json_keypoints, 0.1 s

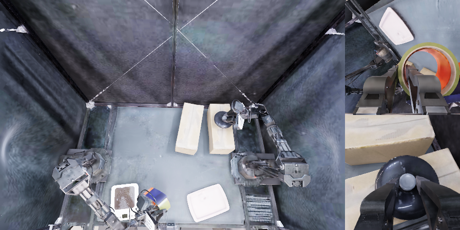R 262 -310 198, 19 72 -67, 96 -27 -1, 25. L -227 36 159, 37 -79 -49, 47 61 -63, 11. Camera -176 11 1143, 43 -1 -90, 2 -100 2
{"right": {"points": [238.8, -396.6, 278.5, 240.0, -304.5, 198.4, 283.0, -316.4, 197.8]}, "left": {"points": [-270.6, 130.6, 218.2, -219.4, 45.2, 149.4, -233.8, 26.4, 168.9]}}

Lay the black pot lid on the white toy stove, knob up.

{"right": {"points": [239.4, -396.4, 280.4, 253.1, -307.4, 200.4, 272.4, -312.8, 200.3]}, "left": {"points": [-254.5, 113.5, 248.1, -209.6, 30.6, 173.2, -215.3, 17.3, 187.1]}}
